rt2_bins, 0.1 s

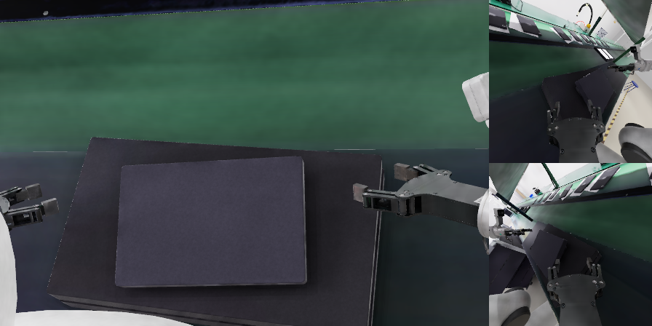R 343 -194 156, 44 78 -44, 60 -62 -50, 70. L 315 249 158, 53 -72 -45, -51 -70 51, 70. Camera 4 -195 859, 45 21 -87, 10 -98 -19

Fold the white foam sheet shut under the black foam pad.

0 128 128 128 128 128 128 0 128 128 128 128 128 128 0
